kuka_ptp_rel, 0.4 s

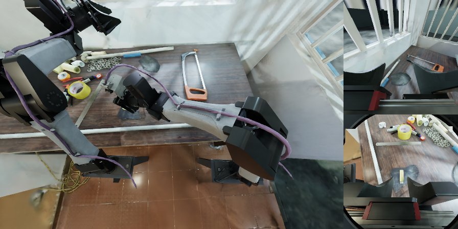R joints 59 122 86 11 -15 -8, 278 230 134, 24 89 -39, 97 -26 3, 42. L joints 12 125 102 37 63 -15, 588 268 308, 62 -78 11, -78 -62 3, 87. Camera 65 1 571, 34 2 -94, 4 -100 -1

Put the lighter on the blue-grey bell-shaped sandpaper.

R: PTP_REL {A1 -0.08, A2 -0.14, A3 -0.41, A4 0.43, A5 -0.22, A6 -0.08}
R: GRIP(43.2)
